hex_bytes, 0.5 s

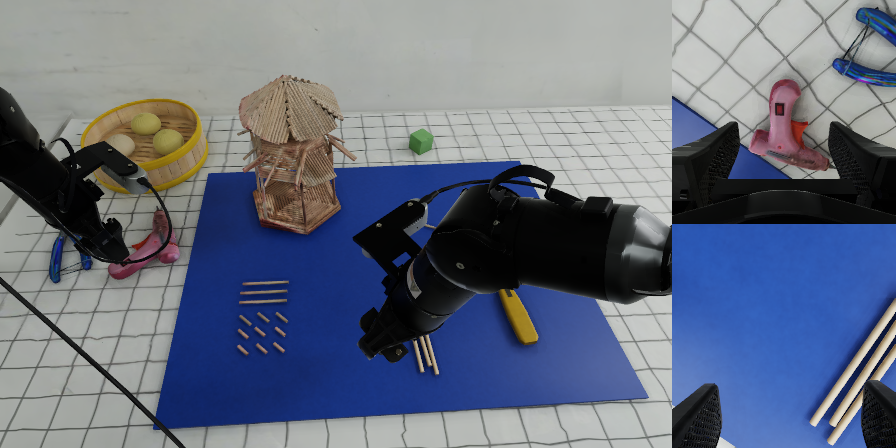R 71 444 233, -15 97 18, 76 0 65, 59. L -328 453 372, 11 99 11, -76 1 65, 70. Camera 535, 0 75 66, 100 0 0

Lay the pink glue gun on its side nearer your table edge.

5FBA916EB7A886B93965D7FC7FF7FF8008008004D6
